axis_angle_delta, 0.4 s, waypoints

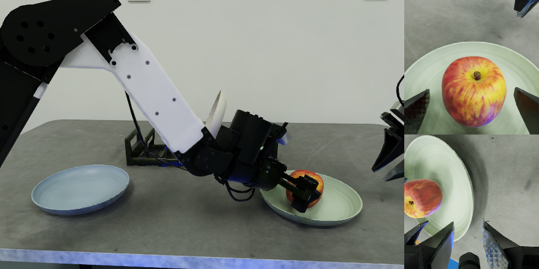R 294 -354 83, 4 61 -79, -5 -79 -61, 27. L 288 -195 51, 48 -76 -44, -84 -54 0, 88. Camera -224 -51 326, 94 8 -32, 9 -100 0

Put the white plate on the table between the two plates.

right position: 0.0 0.0 0.0; rotation: 0.44 0.90 0.04 0.1; gripper: 2.8
left position: 1.6 8.8 7.0; rotation: -0.28 0.71 0.65 4.2; gripper: 7.2
